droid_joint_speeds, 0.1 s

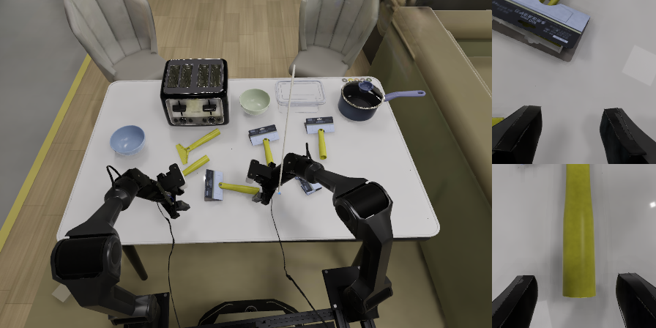R joints 20 115 -72 37 39 -77, 359 -45 37, 10 47 -88, 97 -26 -2, 56. L joints -2 94 -53 -36 50 93, 315 205 84, 17 -43 -89, -93 -37 0, 39. Camera -86 27 906, 54 -4 -84, -6 -100 0

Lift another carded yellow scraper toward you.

[0.04, 0.11, -0.01, 0.05, -0.07, -0.07, 0.32, -0.04, -0.01, -0.01, 0.07, -0.02, -0.07, 0.51]
